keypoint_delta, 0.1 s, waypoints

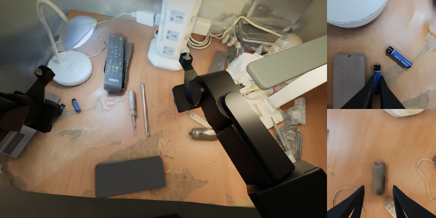R 120 443 226, -11 95 29, 94 1 33, 44. L -233 466 177, 15 91 39, 94 -1 -34, 9. Camera 480, 12 91 39, 99 -13 0

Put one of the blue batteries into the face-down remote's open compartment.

R500500500496501498505500501 L479463470495498506512498500
